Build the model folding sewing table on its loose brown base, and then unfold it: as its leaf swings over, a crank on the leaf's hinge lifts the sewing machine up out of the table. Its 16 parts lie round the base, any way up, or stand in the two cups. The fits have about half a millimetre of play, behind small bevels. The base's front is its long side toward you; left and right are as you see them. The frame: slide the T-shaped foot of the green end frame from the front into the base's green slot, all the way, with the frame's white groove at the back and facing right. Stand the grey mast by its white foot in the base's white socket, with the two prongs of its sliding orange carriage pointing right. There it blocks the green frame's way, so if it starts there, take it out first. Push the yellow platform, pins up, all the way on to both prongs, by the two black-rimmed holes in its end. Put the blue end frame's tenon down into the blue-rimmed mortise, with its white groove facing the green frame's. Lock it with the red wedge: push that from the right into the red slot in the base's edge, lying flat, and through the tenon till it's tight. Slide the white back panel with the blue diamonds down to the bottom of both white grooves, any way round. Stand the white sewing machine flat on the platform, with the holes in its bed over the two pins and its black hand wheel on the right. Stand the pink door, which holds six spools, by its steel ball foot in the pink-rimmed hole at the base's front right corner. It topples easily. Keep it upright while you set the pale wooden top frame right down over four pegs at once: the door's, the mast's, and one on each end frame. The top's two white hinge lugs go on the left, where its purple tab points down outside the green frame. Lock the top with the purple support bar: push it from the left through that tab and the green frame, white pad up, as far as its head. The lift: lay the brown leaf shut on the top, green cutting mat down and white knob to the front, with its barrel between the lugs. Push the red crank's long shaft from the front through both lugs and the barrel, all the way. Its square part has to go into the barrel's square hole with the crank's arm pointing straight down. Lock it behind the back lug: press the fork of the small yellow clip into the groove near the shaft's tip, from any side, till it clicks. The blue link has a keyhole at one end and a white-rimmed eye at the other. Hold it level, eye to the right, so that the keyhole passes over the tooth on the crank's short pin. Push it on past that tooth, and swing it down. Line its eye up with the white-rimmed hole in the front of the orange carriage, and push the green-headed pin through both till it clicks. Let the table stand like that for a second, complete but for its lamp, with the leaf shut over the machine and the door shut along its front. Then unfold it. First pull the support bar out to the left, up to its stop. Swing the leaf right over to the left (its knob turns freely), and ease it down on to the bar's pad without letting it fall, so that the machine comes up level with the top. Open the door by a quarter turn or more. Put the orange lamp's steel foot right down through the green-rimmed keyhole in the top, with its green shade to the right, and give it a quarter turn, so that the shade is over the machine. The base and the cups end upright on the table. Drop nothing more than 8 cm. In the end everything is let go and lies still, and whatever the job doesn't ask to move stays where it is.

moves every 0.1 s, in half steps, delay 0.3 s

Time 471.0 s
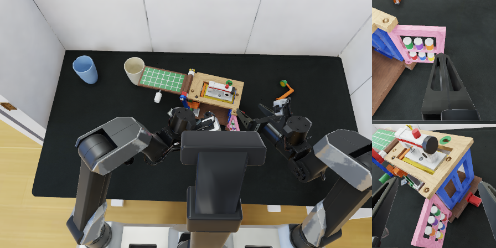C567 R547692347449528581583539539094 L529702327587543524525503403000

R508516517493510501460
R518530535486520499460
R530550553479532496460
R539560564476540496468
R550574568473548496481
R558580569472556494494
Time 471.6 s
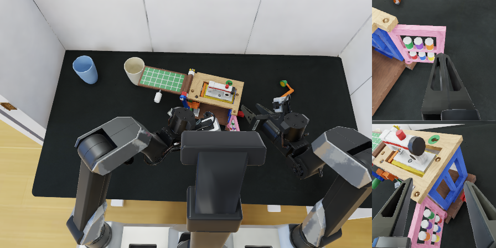C567 R551697353460536585588542524049 L529702327587543524525503403000

R564578557474558490500
R565572548477558488500
R566562537483560485500
R567556528486560483500
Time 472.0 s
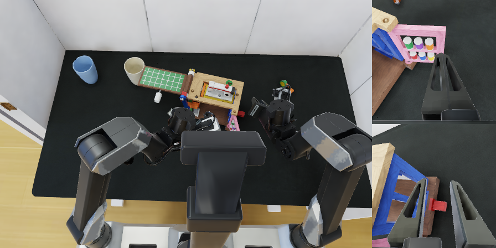C567 R563712365496553585590539480030 L529702327587543524525503403000

R562546519489554480500
R559536516492550478500
R555530517498542478500
R550528521501534482500
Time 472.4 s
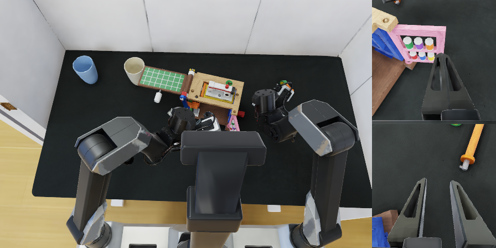C567 R578723371538559571575525439030 L529702327587543524525503403000

R540526521500520490500
R529522523499508496500
R516512513
R507504505
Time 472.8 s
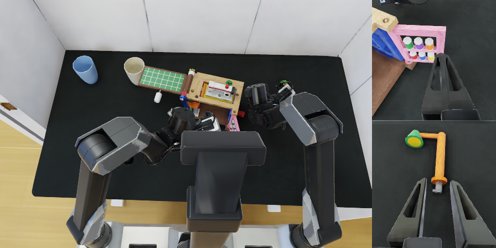C567 R587729374560554559561516422030 L529702327587543524525503403000

hold
hold
R512510511
R521516519
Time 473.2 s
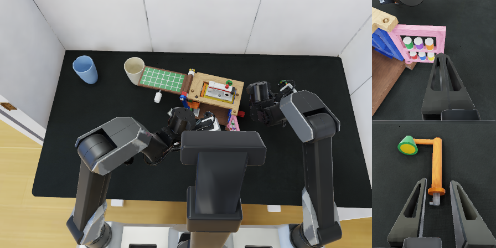C567 R590730376562554558559516421030 L529702327587543524525503403000

R521516516
R516514513
R511510514
R513512513
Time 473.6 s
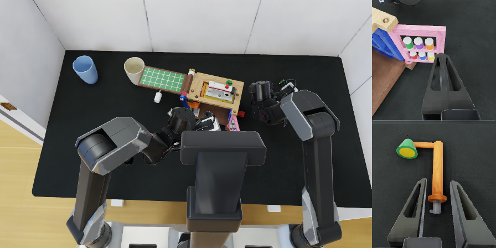C567 R593732378562553557560515421030 L529702327587543524525503403000

R512510511
R509508508
R509506508
R508508509
